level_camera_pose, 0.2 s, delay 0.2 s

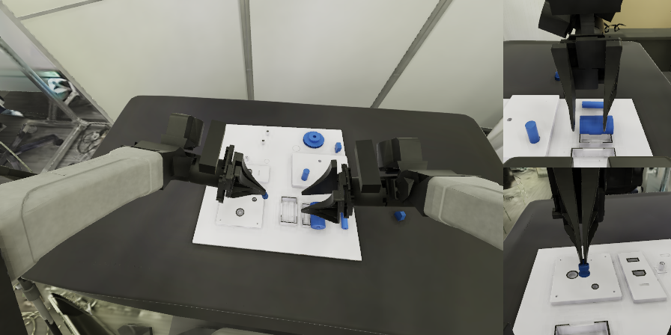R 106 451 193, -95 27 14, 16 5 99, 42. L 1 420 207, 97 24 -11, -11 0 -99, 1. Camera 515, -4 84 54, 100 4 0
R527613298405527514516505599042 L500605302597524489489500401001

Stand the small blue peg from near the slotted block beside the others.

R523608299403524511511500599041 L500605302597523489489500401000
